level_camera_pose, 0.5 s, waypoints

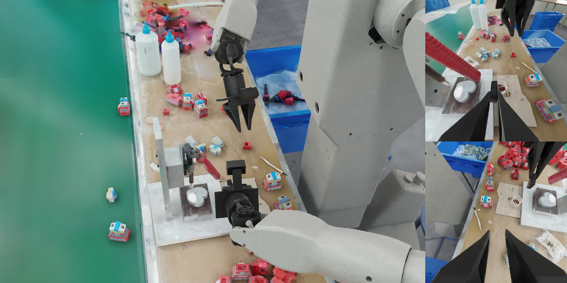R 88 890 951, 22 77 -60, -93 -2 -36, 27. L 49 920 754, -11 47 87, 99 1 12, 14. Camera 1027, 0 71 71, 100 0 0
R522723488522577440407498464027 L512730439489547587599501512014

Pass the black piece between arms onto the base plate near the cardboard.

R520725490531579447417496445034 L507740424488548587599500513007
